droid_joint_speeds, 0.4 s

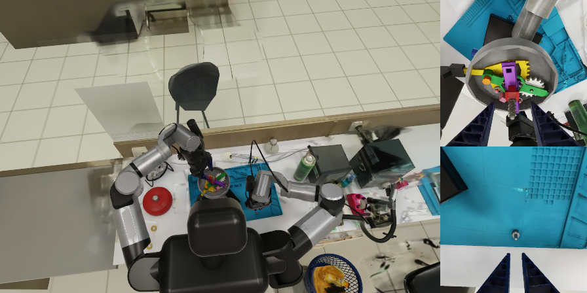R joints -60 -74 66 -126 -76 78 -29, 258 -233 72, 0 0 -100, 12 -99 0, 16. L joints -110 43 -82 -70 124 83 -17, 393 -6 268, -14 -22 -97, 82 -58 2, 48. Camera -83 -35 1323, 50 -3 -86, -11 -99 -2

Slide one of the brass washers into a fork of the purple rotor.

[0.00, 0.00, 0.00, 0.00, 0.00, 0.00, 0.00, 0.84, 0.03, 0.33, 0.04, -0.25, -0.06, 0.07, 0.13, 0.53]
